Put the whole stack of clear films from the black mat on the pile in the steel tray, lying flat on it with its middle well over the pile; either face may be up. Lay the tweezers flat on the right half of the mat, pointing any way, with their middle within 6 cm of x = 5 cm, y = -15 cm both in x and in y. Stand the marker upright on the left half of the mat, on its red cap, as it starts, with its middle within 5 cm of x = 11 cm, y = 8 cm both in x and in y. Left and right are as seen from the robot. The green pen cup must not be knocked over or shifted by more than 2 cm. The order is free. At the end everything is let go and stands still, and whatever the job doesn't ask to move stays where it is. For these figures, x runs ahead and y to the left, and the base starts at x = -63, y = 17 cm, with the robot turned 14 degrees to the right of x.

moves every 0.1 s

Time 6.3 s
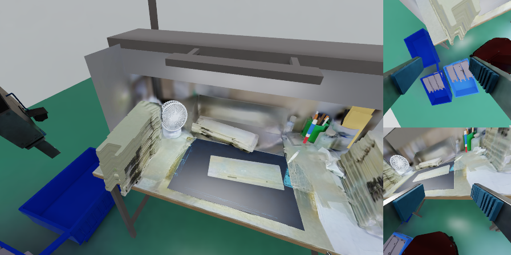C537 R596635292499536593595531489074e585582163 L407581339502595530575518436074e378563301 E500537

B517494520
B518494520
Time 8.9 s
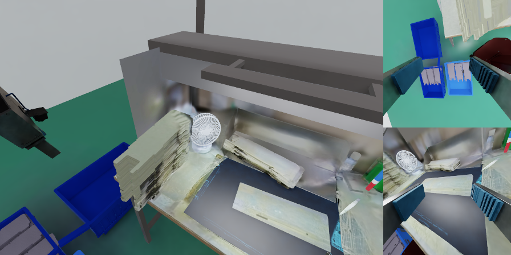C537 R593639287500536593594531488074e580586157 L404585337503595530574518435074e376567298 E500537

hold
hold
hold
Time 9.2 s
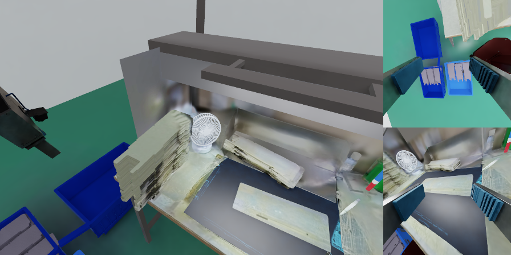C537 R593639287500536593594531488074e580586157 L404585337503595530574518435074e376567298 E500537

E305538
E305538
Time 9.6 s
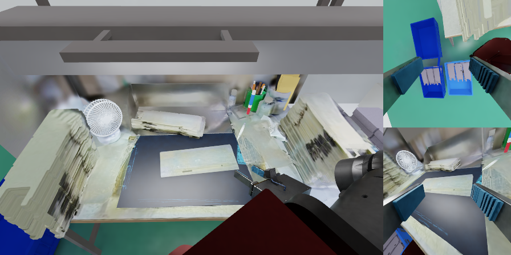C545 R543638332447536577584531544074e607585218 L360584265485595526598518489074e359566217 E464545

E477501
hold
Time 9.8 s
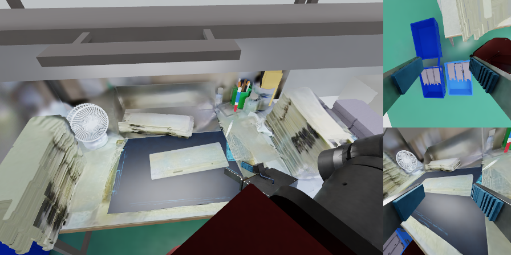C545 R535638335441536572581531551074e607585227 L358584254483595525598518496074e360566206 E461545

hold
R493503506497501497500
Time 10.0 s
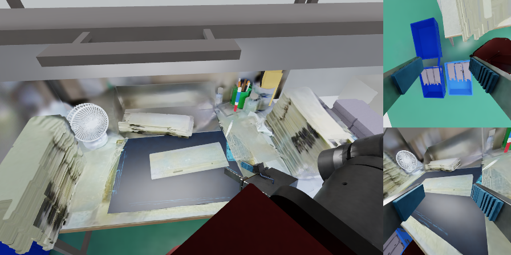C545 R535638335441536572581531551074e607585227 L358584254483595525598518496074e360566206 E461545

R486506513494502494500
R471510526488504490500
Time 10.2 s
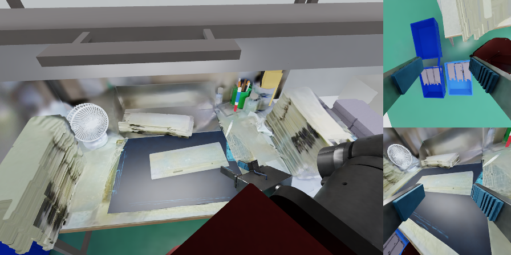C545 R531642338445546570583530546074e606595232 L358584254483595525598518496074e360566206 E461545

R460516535482505485500
R455515548481506480500e435614639
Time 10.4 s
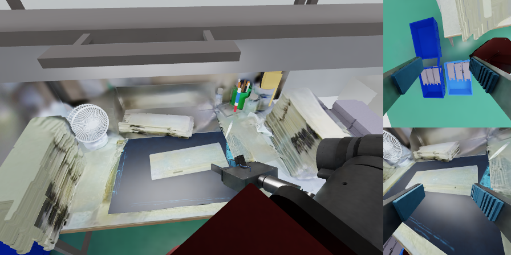C545 R525646344451557566587527541074e604611247 L358586254484596524598517496074e360567206 E461545

R447518554477508477500e377601655
R440520557474508475500e347568660
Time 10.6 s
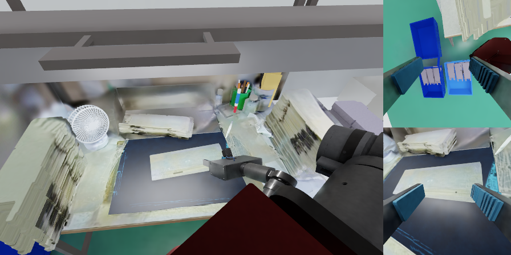C545 R519646356462570561592522533074e590621272 L360579256484596524598518497074e363561207 E461545

R433515560472507474500e340524656 L500502500
R439509559475505477500e368488630 L500502500
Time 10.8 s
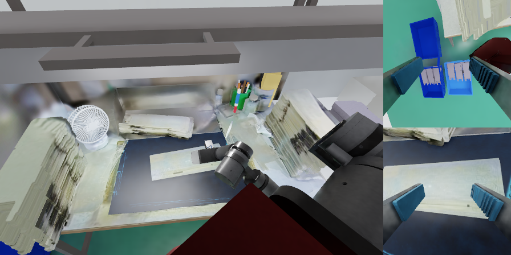C545 R508652366477585548596511526074e565626296 L360579256484596524598518497074e363561207 E461545

R449507554479505482500e405465598
R468509542488504490500
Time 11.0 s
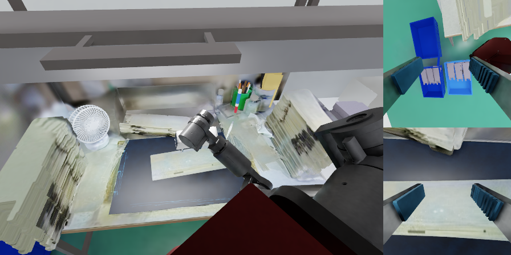C545 R500652375487591539597505522074e549621313 L360580256484596524598517497074e363561207 E461545

R483516534493502494500
R489513524495501496500
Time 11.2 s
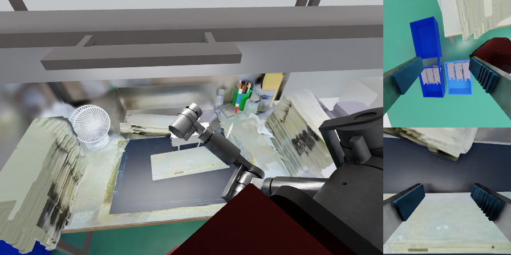C545 R495658383493594532598500520074e543615320 L360580256484596524598517497074e363561207 E461545

R492507516497501498500
R496503508
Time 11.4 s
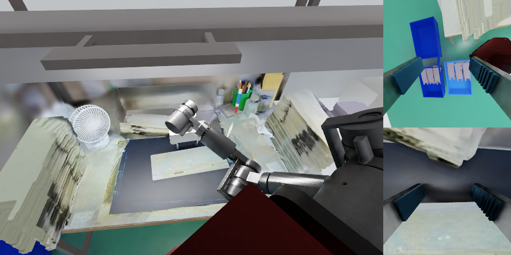C545 R494659385495595531598499519074e541613323 L360580256484596524598517497074e363561207 E461545

R499500502
hold
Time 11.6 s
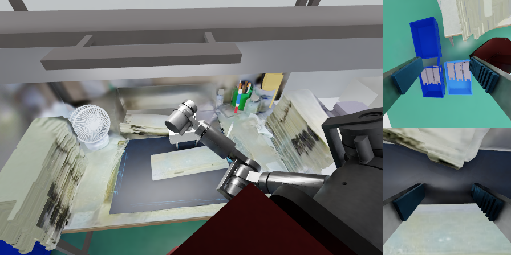C545 R494659385495595531598499519074e541613323 L360580256484596524598517497074e363561207 E461545

hold
R500501500
R501502500
R501502500
